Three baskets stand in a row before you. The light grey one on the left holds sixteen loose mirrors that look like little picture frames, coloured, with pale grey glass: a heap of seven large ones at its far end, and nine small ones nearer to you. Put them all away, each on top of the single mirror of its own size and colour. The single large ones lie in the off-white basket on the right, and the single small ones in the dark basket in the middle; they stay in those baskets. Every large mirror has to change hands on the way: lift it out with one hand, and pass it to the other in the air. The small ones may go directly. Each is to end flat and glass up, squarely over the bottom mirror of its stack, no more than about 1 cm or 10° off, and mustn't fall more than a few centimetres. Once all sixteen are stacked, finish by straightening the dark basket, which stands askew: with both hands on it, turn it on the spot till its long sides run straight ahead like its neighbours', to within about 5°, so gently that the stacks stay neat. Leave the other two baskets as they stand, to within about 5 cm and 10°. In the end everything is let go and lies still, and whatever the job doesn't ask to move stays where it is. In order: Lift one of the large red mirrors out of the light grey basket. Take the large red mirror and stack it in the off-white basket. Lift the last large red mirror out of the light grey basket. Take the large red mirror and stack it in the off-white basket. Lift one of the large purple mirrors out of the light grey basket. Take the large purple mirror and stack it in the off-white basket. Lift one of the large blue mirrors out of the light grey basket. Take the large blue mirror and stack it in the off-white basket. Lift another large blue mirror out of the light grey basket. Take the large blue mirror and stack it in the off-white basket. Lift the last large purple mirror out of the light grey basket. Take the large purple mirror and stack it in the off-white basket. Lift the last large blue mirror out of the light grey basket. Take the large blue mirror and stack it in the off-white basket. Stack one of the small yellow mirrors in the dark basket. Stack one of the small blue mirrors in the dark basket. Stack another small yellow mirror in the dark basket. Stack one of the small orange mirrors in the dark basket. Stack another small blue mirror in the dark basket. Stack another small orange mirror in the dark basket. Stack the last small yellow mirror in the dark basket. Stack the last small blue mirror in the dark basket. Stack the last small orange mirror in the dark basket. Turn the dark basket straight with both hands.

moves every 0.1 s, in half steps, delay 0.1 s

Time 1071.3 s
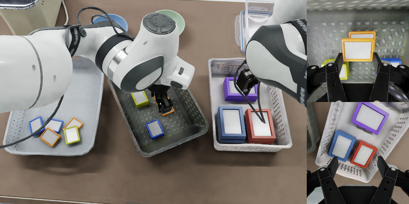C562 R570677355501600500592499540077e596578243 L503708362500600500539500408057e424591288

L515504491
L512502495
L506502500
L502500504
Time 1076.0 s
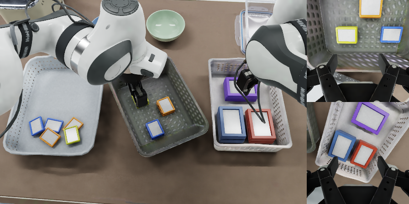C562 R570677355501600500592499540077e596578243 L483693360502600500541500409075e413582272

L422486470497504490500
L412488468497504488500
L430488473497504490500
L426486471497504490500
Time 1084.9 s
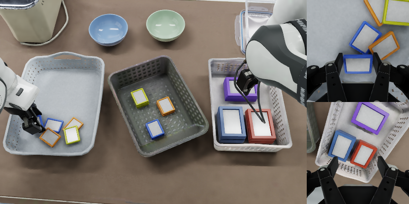C562 R570677355501600500592499540077e596578243 L415709347516599496536491407057e395580249

L528366494501498510490
L556376492501496516490
L575418489499496518490
L586456492499496518490
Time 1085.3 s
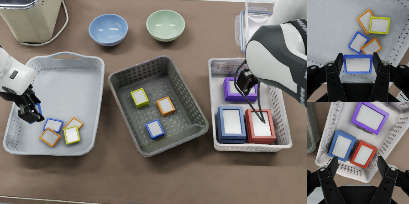C562 R570677355501600500592499540077e596578243 L423690347516599498536492407057e393581239

L586486494497496518490
L554500498495496516490
L556506502495494514490
L563508506495494514490
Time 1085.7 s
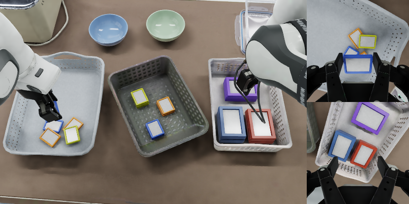C562 R570677355501600500592499540077e596578243 L436687345512599499536495407057e394581237

L579510508495494514490
L565512509495494512490
L571514511495496512490
L575514511495494512490
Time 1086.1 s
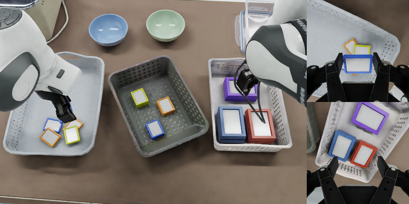C562 R570677355501600500592499540077e596578243 L446687344509600499536496407057e396580240

L589514512495494512490
L571514511495494510490
L575514511495496510490
L579514512495494512490
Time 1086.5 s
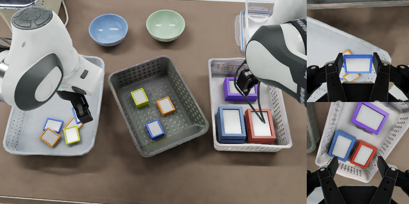C562 R570677355501600500592499540077e596578243 L457687344507600498537496407057e399580245

L591514512497494512490
L573514509497496512490
L575516511497496512490
L575516511497496514490
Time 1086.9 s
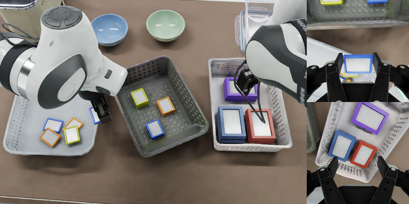C562 R570677355501600500592499540077e596578243 L469686343506600498537496407057e403579250

L585516512497496516490
L567516511497496514490
L573518513497496514490
L577520513497496514490
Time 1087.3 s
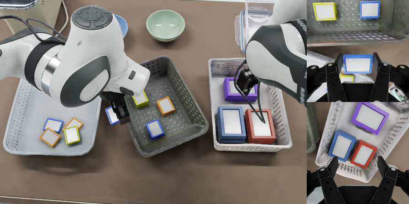C562 R570677355501600500592499540077e596578243 L480686343503600497538496407057e407580256

L587520512497496516490
L571520511497496514490
L573536513497496514490
L571552515499496512490
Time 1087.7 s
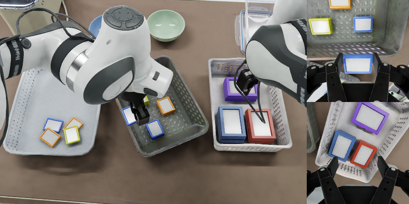C562 R570677355501600500592499540077e596578243 L491687342500600497538497407057e411581263

L577564515499494514490
L569578513499496512490
L557584514499496512490
L543582517501496510490
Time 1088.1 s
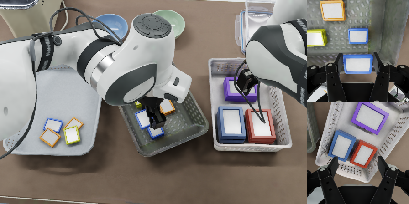C562 R570677355501600500592499540077e596578243 L499694342496600496538497408057e416583271

L533574518503496508490
L527560516502496506490
L523550514502496506490
L517542513504496504490
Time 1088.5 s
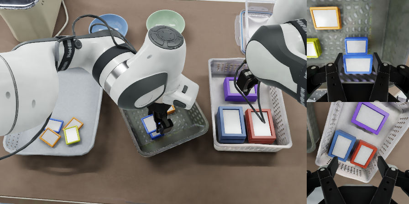C562 R570677355501600500592499540077e596578243 L501702342494600494539497408057e420585277

L515540513504496504490
L515540513504496504490
L513540511504496504490
L513542509504496504490
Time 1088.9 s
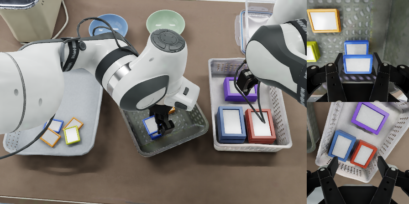C562 R570677355501600500592499540077e596578243 L502705343494600495539497408057e421586279

L511540509504498504490
L509534507504498504490
L509530507504498504490
L509526507504496504490
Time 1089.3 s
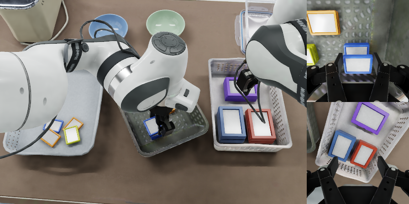C562 R570677355501600500592499540077e596578243 L502707343494600495539497408057e422587280

L509524507504496504490
L507524508504496504490
L507524508504498504490
L508522505
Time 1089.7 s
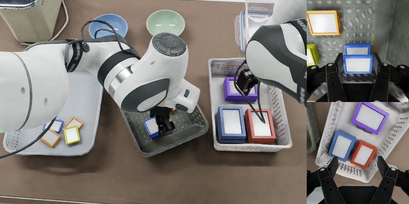C562 R570677355501600500592499540077e596578243 L502708344493600496539499408057e422587281

L508516503
L506506504
L504498504
L500494506
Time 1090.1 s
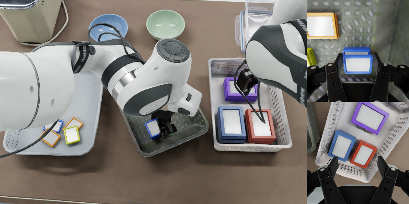C562 R570677355501600500592499540077e596578243 L504711344493600496540499408057e423588283

L498494504
L496496502
L494498500
L494498498
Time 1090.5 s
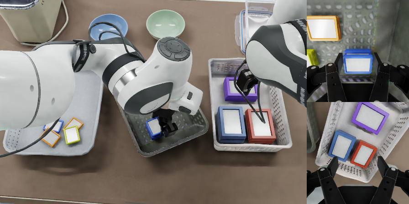C562 R570677355501600500592499540077e596578243 L504710344493600497540500408057e423588283

L496498496
L496498496
L496498496
L496498496
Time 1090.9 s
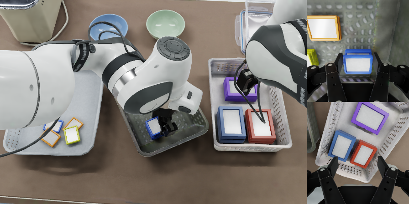C562 R570677355501600500592499540077e596578243 L504710344493600497540500408057e423588283

L496498498
L496498498
hold
hold
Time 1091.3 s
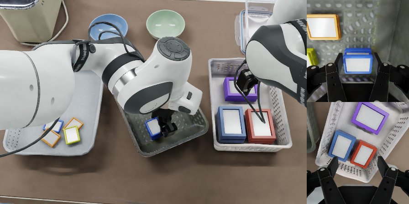C562 R570677355501600500592499540077e596578243 L504710344493600496540499408057e423588283

hold
L502506502
L506516504
L506516504
L506516502
L506514502500500500514
L508512501500500500513
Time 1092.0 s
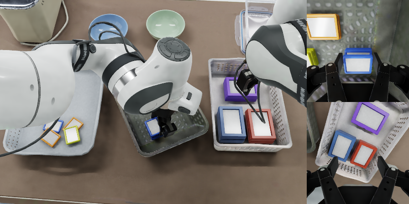C562 R570677355501600500592499540077e596578243 L503711344492600496540500408057e423588283

L508512501500500500513
L508512501500500500507
L508510501
L508508503
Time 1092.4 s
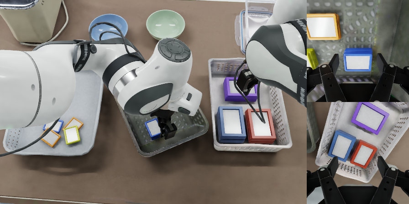C562 R570677355501600500592499540077e596578243 L503712344491600496539500408071e424588284

L510504503
L508500503
L506474502
L502448500
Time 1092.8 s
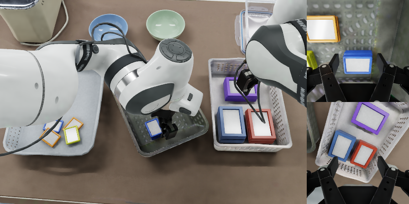C562 R570677355501600500592499540077e596578243 L504712345492600496539500408071e424589284

L480412497502492498500
L455380489502484498500
L422384481502480496500
L400400473500478496500
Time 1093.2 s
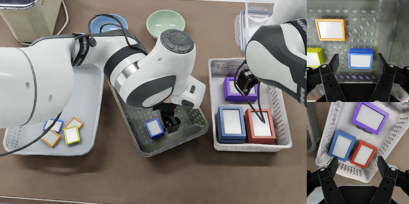C562 R570677355501600500592499540077e596578243 L504701347493600498543502410071e421587280

L383426466500478496500
L375456461500480496500
L373476459500482494500
L373486459500482494500
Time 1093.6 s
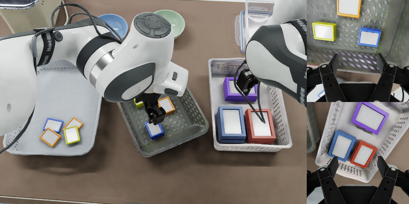C562 R570677355501600500592499540077e596578243 L490692346493600500553504415071e414582269

L405492465499490492500
L407492467501490490500
L406492469501490490500
L396492469501488490500
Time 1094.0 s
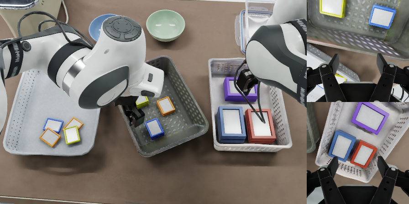C562 R570677355501600500592499540077e596578243 L477692344493600500559504419071e409580260

L416492472501490490500
L412490470501490490500
L410490468503490488500
L397492467503488488500
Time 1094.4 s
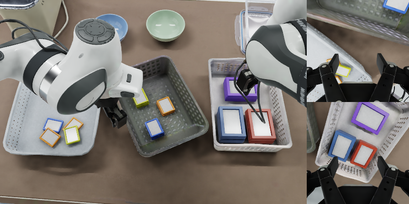C562 R570677355501600500592499540077e596578243 L466692343493600501564505424071e405579252

L418492470503492488500
L414492468503490488500
L412492468503490488500
L401494467505488488500
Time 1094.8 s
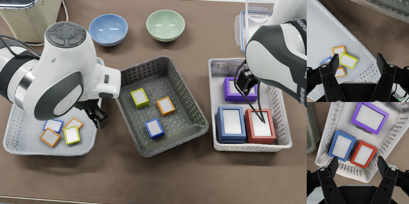C562 R570677355501600500592499540077e596578243 L454692342494600502569506428071e401580245

L422494472503490488500
L420498470505490488500
L415500468505490488500
L406504469505488488500
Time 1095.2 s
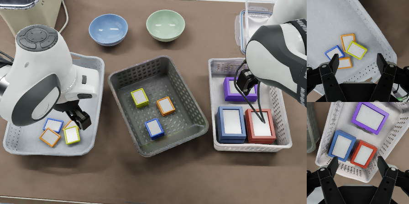C562 R570677355501600500592499540077e596578243 L442692341495600503574506433071e398581238

L424502471505492490500
L428520473507492489500
L432534475507492491500
L432546477507490491500
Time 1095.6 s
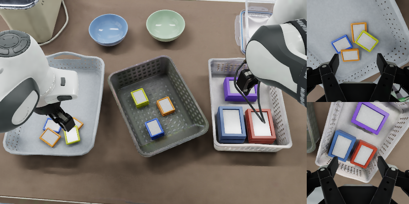C562 R570677355501600500592499540077e596578243 L432694340496600505579506439071e396582233

L438540478505492492500
L453540481506496494500
L467536484506498494500
L477534486506500496500
